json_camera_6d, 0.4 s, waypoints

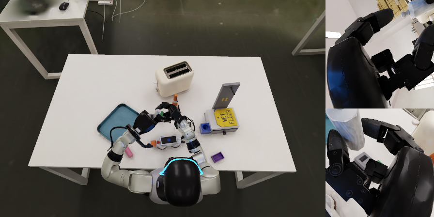R -28 24 1000, -100 10 1, -8 -91 41, 28, tips 5 67 131, 3 103 127, -40 45 61. L -46 54 923, 26 -19 95, -82 47 32, 52, tips -5 -56 132, -7 -116 135, -41 -42 56. Camera 1046, 0 -50 -87
{"right": {"position": [-0.028, 0.024, 1.000], "rotation": [-0.052, -0.408, -0.912, -0.084, -0.908, 0.411], "gripper": 0.028, "thumb": [0.005, 0.067, 0.131], "index": [0.003, 0.103, 0.127], "middle": [-0.040, 0.045, 0.061]}, "left": {"position": [-0.046, 0.054, 0.923], "rotation": [0.511, 0.859, 0.036, -0.820, 0.474, 0.322], "gripper": 0.052, "thumb": [-0.005, -0.056, 0.132], "index": [-0.007, -0.116, 0.135], "middle": [-0.041, -0.042, 0.056]}}

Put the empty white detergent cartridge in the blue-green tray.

{"right": {"position": [-0.028, 0.024, 1.000], "rotation": [-0.051, -0.408, -0.912, -0.085, -0.908, 0.411], "gripper": 0.000, "thumb": [0.004, 0.066, 0.131], "index": [0.003, 0.103, 0.127], "middle": [-0.040, 0.045, 0.061]}, "left": {"position": [-0.037, 0.047, 0.941], "rotation": [0.333, 0.889, 0.314, -0.940, 0.290, 0.178], "gripper": 0.048, "thumb": [-0.005, -0.056, 0.132], "index": [-0.007, -0.117, 0.135], "middle": [-0.041, -0.042, 0.056]}}
